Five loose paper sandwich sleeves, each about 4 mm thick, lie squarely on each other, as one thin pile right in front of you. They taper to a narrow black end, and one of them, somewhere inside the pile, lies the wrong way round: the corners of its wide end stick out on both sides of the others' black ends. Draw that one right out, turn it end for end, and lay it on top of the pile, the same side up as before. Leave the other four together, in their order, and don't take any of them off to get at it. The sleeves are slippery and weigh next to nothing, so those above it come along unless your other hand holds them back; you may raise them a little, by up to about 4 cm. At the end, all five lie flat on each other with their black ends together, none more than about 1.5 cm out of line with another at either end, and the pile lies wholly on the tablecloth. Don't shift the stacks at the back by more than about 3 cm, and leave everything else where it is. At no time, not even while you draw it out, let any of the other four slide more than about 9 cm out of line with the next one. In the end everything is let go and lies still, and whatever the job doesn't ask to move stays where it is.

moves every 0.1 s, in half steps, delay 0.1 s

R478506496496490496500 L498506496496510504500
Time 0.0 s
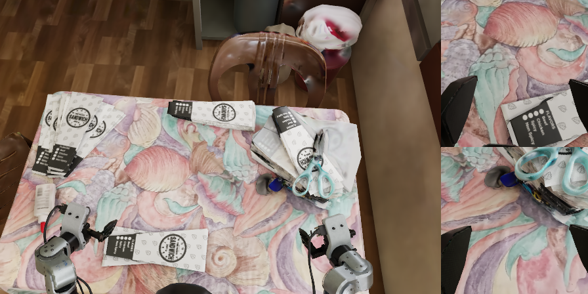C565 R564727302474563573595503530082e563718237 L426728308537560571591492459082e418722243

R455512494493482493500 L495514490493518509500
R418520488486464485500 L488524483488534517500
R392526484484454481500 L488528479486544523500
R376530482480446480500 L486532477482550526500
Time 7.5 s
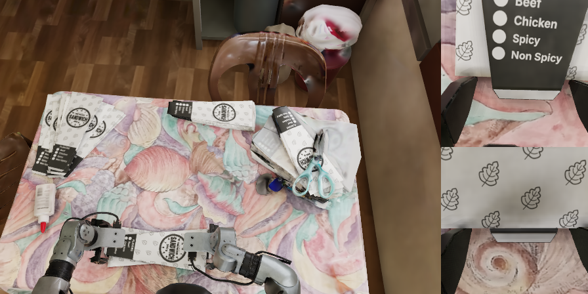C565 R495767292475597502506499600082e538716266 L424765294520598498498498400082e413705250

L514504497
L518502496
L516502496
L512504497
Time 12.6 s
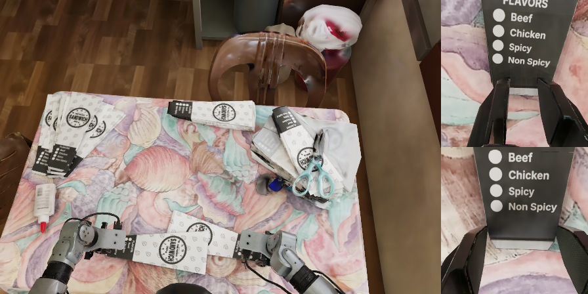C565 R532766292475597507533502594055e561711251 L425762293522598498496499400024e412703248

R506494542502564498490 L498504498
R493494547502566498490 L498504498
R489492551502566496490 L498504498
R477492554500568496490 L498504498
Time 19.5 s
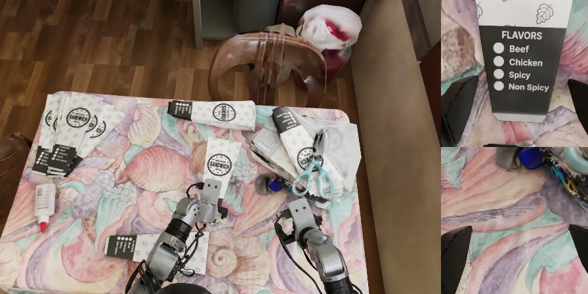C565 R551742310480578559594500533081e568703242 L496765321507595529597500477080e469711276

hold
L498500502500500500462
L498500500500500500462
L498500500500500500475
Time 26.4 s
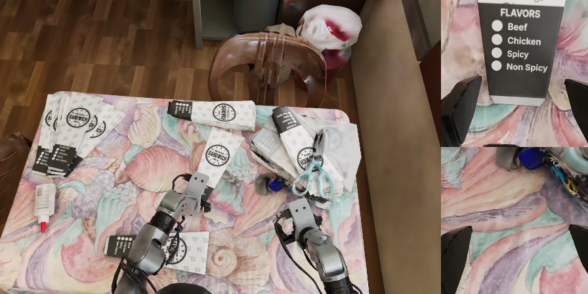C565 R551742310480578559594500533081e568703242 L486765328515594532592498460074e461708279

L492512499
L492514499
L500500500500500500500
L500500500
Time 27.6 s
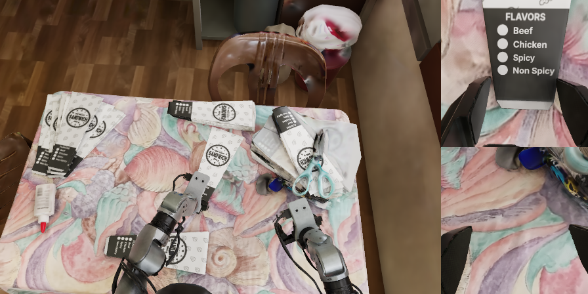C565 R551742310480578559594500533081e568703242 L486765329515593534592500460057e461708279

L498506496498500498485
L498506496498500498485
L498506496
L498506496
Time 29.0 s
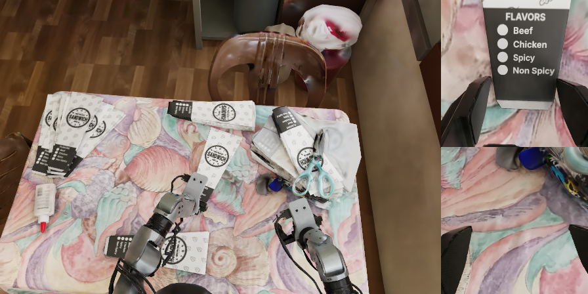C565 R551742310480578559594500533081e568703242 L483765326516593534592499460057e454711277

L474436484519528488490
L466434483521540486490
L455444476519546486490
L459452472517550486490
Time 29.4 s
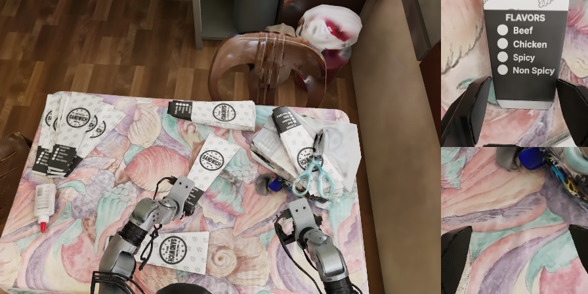C565 R551742310480578559594500533081e568703242 L474756323529588539583498444057e439713273

L468462481515542488490
L477470488513534491490
L492482497510520495490
L496488504508508497490
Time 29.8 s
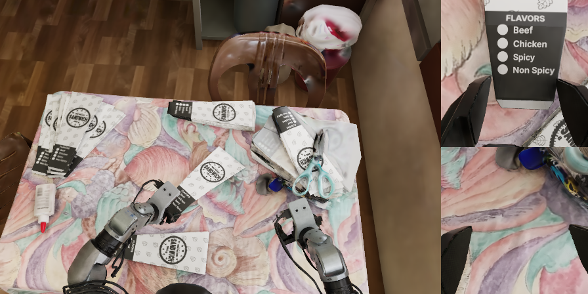C565 R551742310480578559594500533081e568703242 L468752319541584536570497428057e428709269

L501490508506502499490
L497490508
L495490511
L493492511
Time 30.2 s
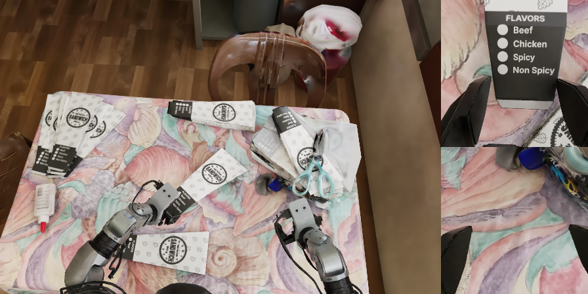C565 R551742310480578559594500533081e568703242 L469752319542583536568497427057e427708268

L493492511
L497492508
L498496504
L498496502
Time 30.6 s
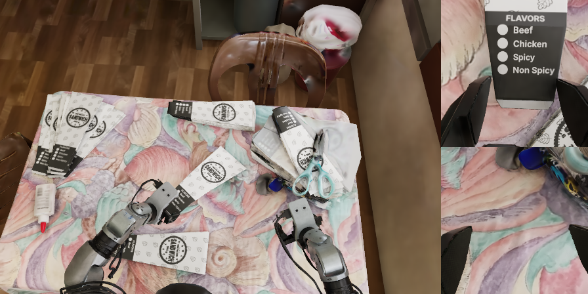C565 R551742310480578559594500533081e568703242 L469751320542583538569498427057e427708268

hold
hold
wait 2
L483496488500512498490
L465492475500522498490
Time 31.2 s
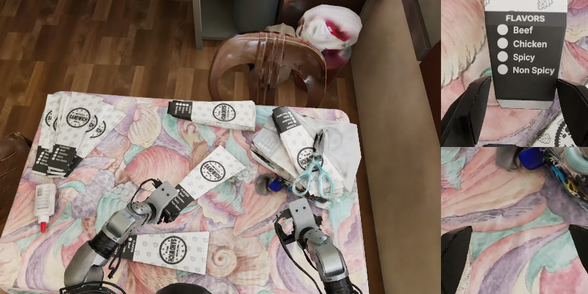C565 R551742310480578559594500533081e568703242 L468750320543582537568497427057e425707266

L439488456500540500490
L428488439498556498490
L415486430500564498490
L417486428500568496490
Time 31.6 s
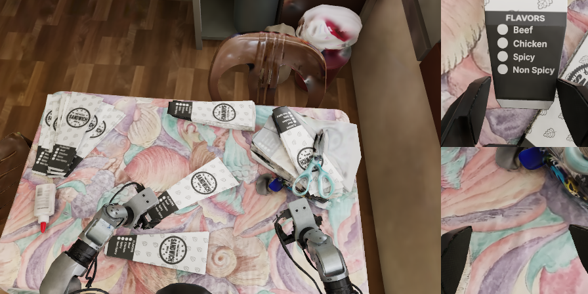C565 R551742310480578559594500533081e568703242 L453747311552582525547497412057e417701259

L411490428500566498490
L407494431502566498490
L401504433502562500490
L399512434500560502490
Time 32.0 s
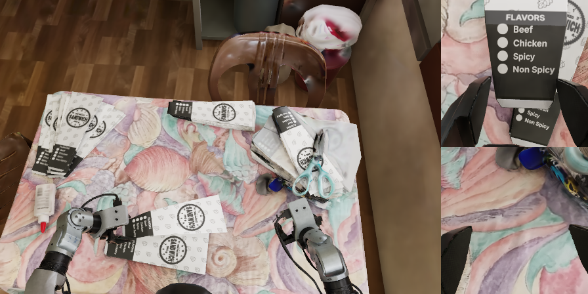C565 R551742310480578559594500533081e568703242 L438745299560580503509496400057e413698252

L425536455502540516490
L451556473503522528490
L476562482499508530490
L487558487499504526490
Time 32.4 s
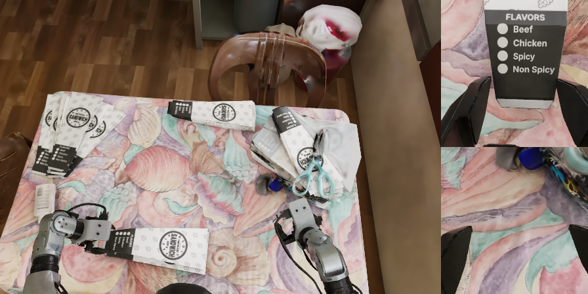C565 R551742310480578559594500533081e568703242 L428751294550587494491498400057e413700252

L491548491498500520490
L493540491498500516490
L495532490497498510490
L495528490495498509490
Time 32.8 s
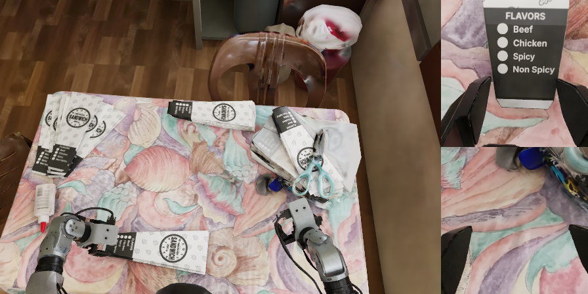C565 R551742310480578559594500533081e568703242 L427757294540591495490499400057e413701252

L497522490494498505490
L497514492
L497508492
L497508492
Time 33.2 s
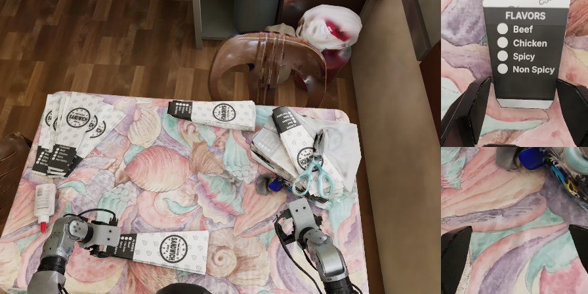C565 R551742310480578559594500533081e568703242 L427759294539592494491498400057e413701252

L497508492
L497508492
L497506494
L498504496
hold
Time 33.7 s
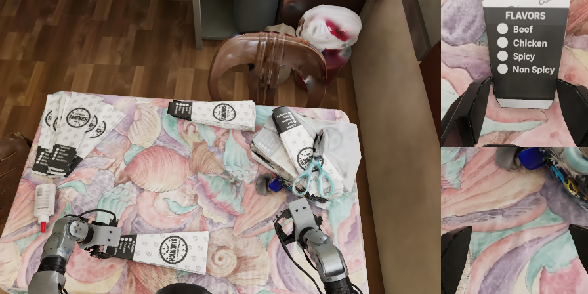C565 R551742310480578559594500533081e568703242 L427760293539592493491497401057e414701252

hold
hold
hold
L500502500500500500519
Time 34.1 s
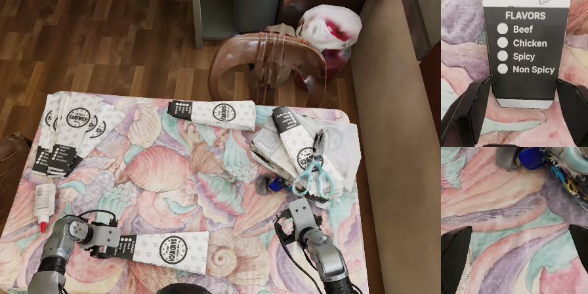C565 R551742310480578559594500533081e568703242 L427760293539592493491496400057e414702252

L500502500500500500519
L500500500500500500514
hold
L502488500
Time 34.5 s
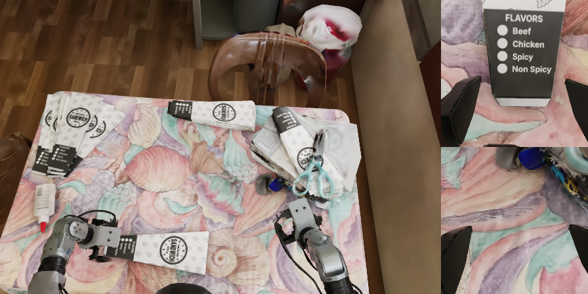C565 R551742310480578559594500533081e568703242 L427760293539592493491496400075e413701252

L500478500
L494446501501496494500
L488420505502492484500
L481418508503484472500
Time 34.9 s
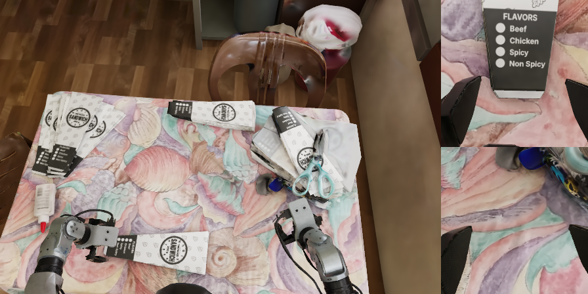C565 R551742310480578559594500533081e568703242 L425753292540591493493495400075e413699252

L475430511504480461500
L471446511505480465500
L475458511505484473500
L486476505505492485500
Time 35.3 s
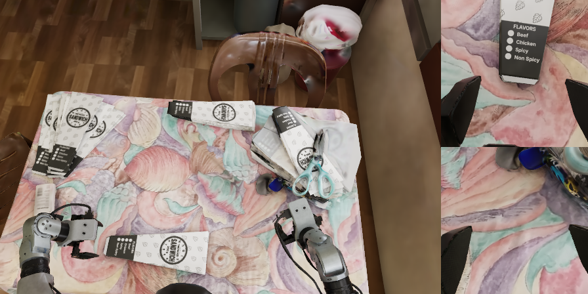C565 R551742310480578559594500533081e568703242 L421743295557582500502499400075e413698252

L492494497499496492500
L493502493
L496500496
L496500496e497504492
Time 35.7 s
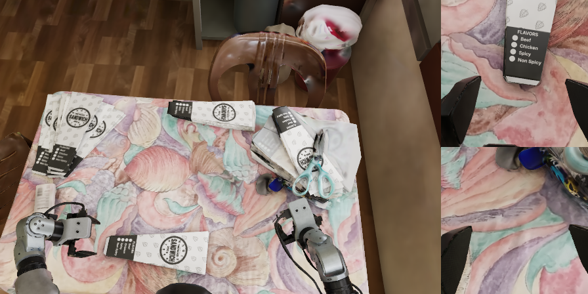C565 R551742310480578559594500533081e568703242 L421743294560580500503498400075e414696254

L496498498e495504490
L498496502
L498496502
Le497504492
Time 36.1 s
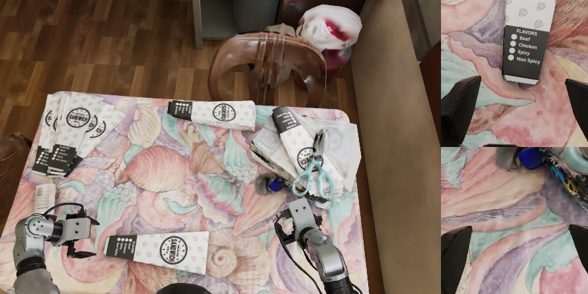C565 R551742310480578559594500533081e568703242 L420742294560580501504498400075e414696254

Le497506492
Le497506492
Le497506492
Le497506492
Le497506492
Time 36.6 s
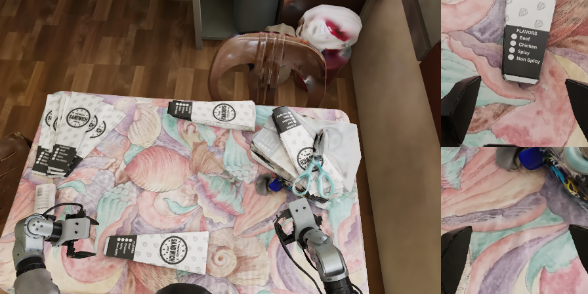C565 R551742310480578559594500533081e568703242 L420742294560580501504498400075e414696254

Le497506492
Le497506492
Le497506492
Le497506490
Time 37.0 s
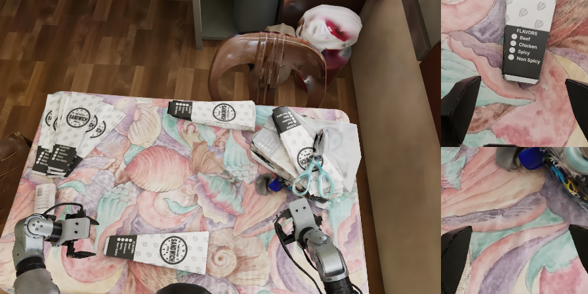C565 R551742310480578559594500533081e568703242 L420742294560580501504498400075e414696254

Le497506490
Le497506490
Le497506490
Le497506490
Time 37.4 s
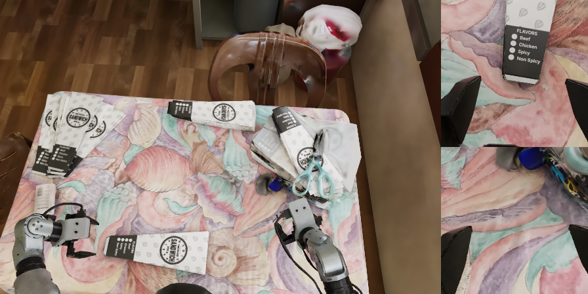C565 R551742310480578559594500533081e568703242 L420742294560580501504498400075e414696254

done
